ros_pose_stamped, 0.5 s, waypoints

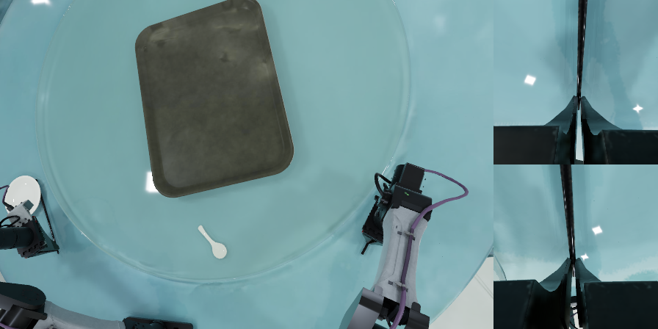R 282 -329 -7, -15 7 -99, -46 -89 0, 5. L 215 587 -2, 1 0 -100, 52 -86 0, 3. Camera 304 -209 909, 17 22 -96, 4 -98 -21
right_pose: {position: {x: 0.2823, y: -0.3288, z: -0.0067}, orientation: {x: -0.968, y: 0.237, z: 0.082, w: 0.018}}
right_gripper: {position: 0.0050}
left_pose: {position: {x: 0.2148, y: 0.5868, z: -0.0021}, orientation: {x: 0.963, y: 0.269, z: 0.007, w: 0.000}}
left_gripper: {position: 0.0035}

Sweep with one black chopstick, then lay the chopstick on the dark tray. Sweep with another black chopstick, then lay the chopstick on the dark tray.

right_pose: {position: {x: 0.2320, y: -0.2483, z: -0.0096}, orientation: {x: -0.994, y: 0.079, z: 0.081, w: 0.003}}
right_gripper: {position: 0.0000}
left_pose: {position: {x: 0.2330, y: 0.5566, z: 0.0373}, orientation: {x: 0.962, y: 0.271, z: -0.015, w: 0.007}}
left_gripper: {position: 0.0000}
